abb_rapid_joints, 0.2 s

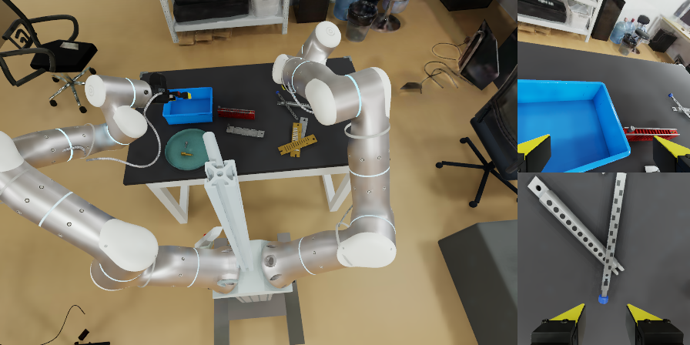R joints 55 -63 -58 90 27 53 141, 782 -232 123, 33 27 -91, -55 83 5, 34. L joints 13 -28 -2 113 17 84 20, 696 251 184, 54 -51 -67, -35 -86 38, 85. Camera -173 -29 1036, 48 -3 -88, -9 -100 -2
T_ROB_R: MoveAbsJ [54.6,-62.6,-57.9,89.9,27.1,52.8,141.4], vmax, fine, tool0;
T_ROB_R: g_MoveTo 33.9;
T_ROB_L: MoveAbsJ [12.5,-27.8,-1.9,112.5,17.0,83.6,20.4], vmax, fine, tool0;
T_ROB_L: g_MoveTo 84.6;

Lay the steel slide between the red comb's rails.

T_ROB_R: MoveAbsJ [52.2,-67.5,-58.0,83.4,25.2,48.7,145.9], vmax, fine, tool0;
T_ROB_R: g_MoveTo 33.7;
